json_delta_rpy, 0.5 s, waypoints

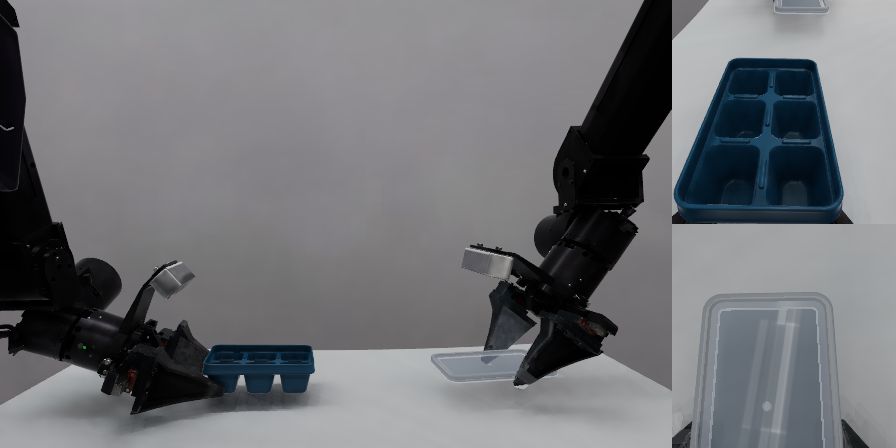R 416 -190 32, -9 62 -78, 99 12 -2, 68. L 411 120 23, 10 -94 -34, -99 -11 1, 54. Camera -38 -10 198, 100 0 -3, 0 -100 -1

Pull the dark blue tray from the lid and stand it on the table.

{"right": {"position": {"x": -2.0, "y": -2.5, "z": -18.2}, "rotation": {"roll": 0.3, "pitch": 1.0, "yaw": -0.7}, "grip": 0.64}, "left": {"position": {"x": -2.8, "y": 3.0, "z": -9.9}, "rotation": {"roll": -0.4, "pitch": 0.5, "yaw": -0.3}, "grip": 0.40}}
